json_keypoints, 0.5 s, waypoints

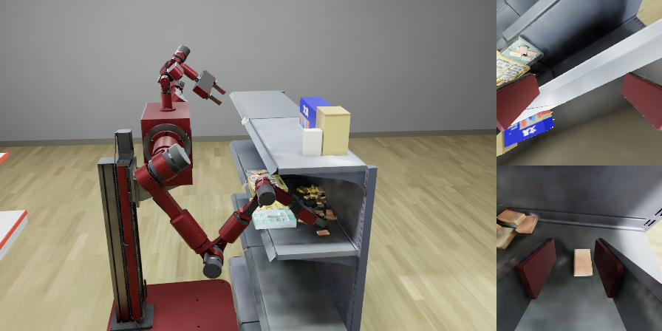R 565 -324 47, 80 8 -60, 10 -99 0, 41. L 259 497 371, 77 1 -64, 30 88 37, 92. Camera 82 -1767 818, 13 93 -34, 99 -14 0
{"right": {"points": [469.1, -334.0, 118.8, 561.6, -294.1, 46.9, 567.9, -354.4, 47.1]}, "left": {"points": [166.4, 495.9, 447.9, 275.1, 546.1, 391.5, 242.1, 447.6, 350.7]}}

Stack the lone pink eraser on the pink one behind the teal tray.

{"right": {"points": [473.5, -347.1, 114.1, 566.3, -307.2, 42.6, 572.6, -366.9, 42.6]}, "left": {"points": [167.1, 497.8, 449.6, 275.9, 548.1, 393.4, 243.1, 449.5, 352.6]}}
